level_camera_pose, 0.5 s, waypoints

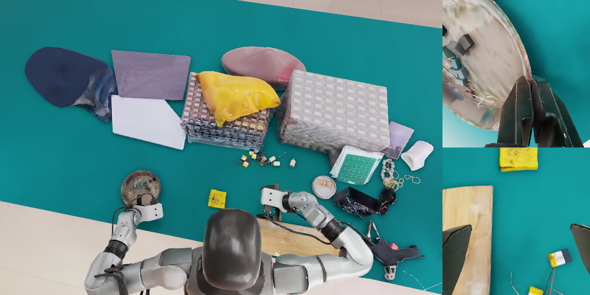R 150 919 165, -66 75 12, 18 0 98, 81. L -279 1000 159, -3 93 37, 12 38 -92, 2. Camera 1017, 1 93 37, 100 -1 0
R537730291434575512518500598081 L430750290497593537512538408002

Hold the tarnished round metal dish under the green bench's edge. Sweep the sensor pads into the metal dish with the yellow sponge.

R537730291435575512518500598082 L429751290496592538512538408000
